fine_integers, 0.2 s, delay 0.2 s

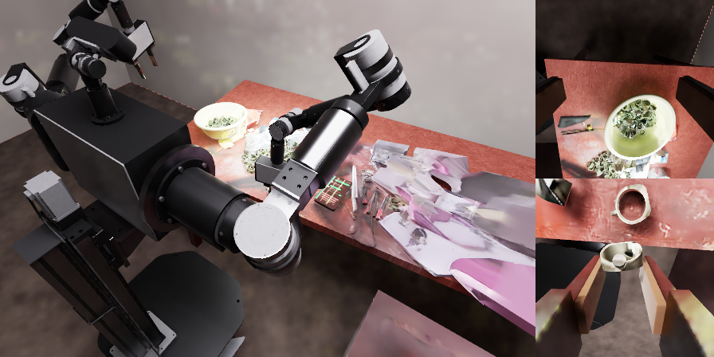R 342 -228 50, 0 -1 -100, 17 -99 1, 24. L 426 455 314, 21 3 -98, 96 19 21, 74. Camera -273 -624 872, 58 41 -70, 58 -82 0
34172,-22845,5016,31241,2703,-40,2372,42647,45514,31371,18948,23145,2363,7390

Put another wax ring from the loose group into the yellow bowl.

36104,-18444,13821,31600,6086,2819,0,42644,45513,31355,18953,23143,2367,7354
